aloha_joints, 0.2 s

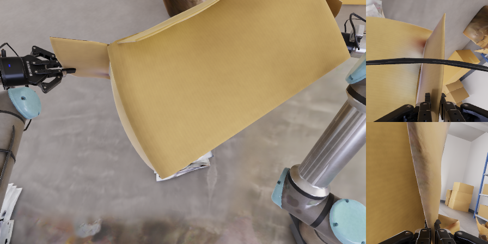R joints 38 -60 83 -18 -19 -18, 595 -516 484, 54 84 3, 81 -53 23, 7. L joints 86 -84 93 -130 -146 82, 587 250 646, 23 -85 -48, 91 2 40, 15. Camera 20 -1 1162, 49 -3 -87, -26 -96 -11
[1.499, -1.462, 1.616, -2.261, -2.547, 1.424, 0.18, 0.667, -1.045, 1.454, -0.306, -0.338, -0.321, 0.08]

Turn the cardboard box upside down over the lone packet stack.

[1.508, -1.485, 1.709, -2.399, -2.544, 1.186, 0.00, 0.659, -1.154, 1.551, -0.572, -0.367, 0.066, 0.00]
